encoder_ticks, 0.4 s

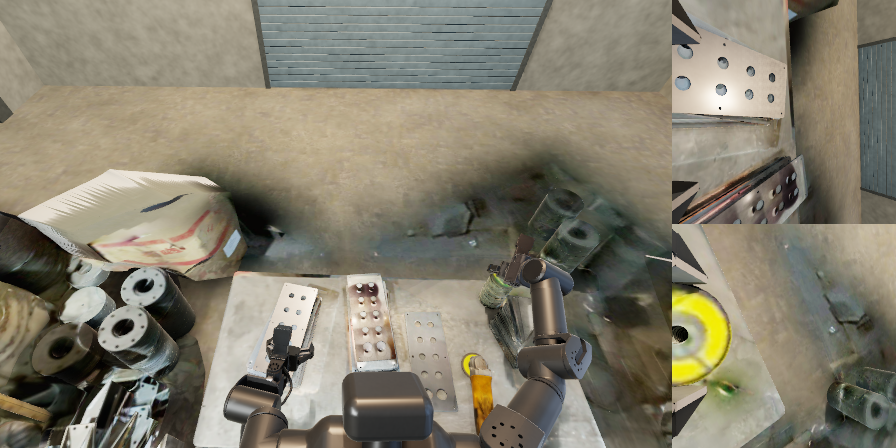R joints -67 -45 38 -45 -83 63 -34, 613 -526 175, 45 -22 -87, -44 -90 0, 87. L joints 22 11 11 -160 24 80 5, 353 223 177, 79 -13 -60, -15 -99 2, 107. Camera -83 76 1264, 65 2 -76, 2 -100 0
1285,1533,2480,1541,1098,2765,1661,87,2296,2176,2173,224,2326,2962,2100,107

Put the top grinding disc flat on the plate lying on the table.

1270,1526,2465,1527,1076,2794,1624,74,2296,2176,2173,224,2326,2962,2100,107
